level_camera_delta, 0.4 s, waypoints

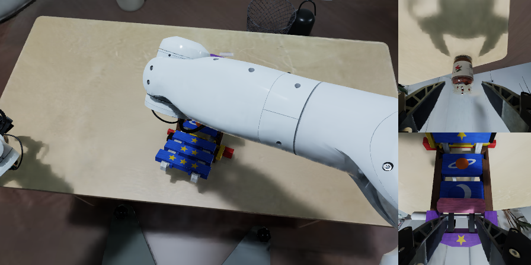R 26 540 380, 21 81 55, -93 0 36, 47. L -539 662 286, -58 70 41, -58 0 -81, 72. Camera 745, 0 91 41, 100 0 0

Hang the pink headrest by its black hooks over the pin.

R500509498504500498457 L500500500500500500501
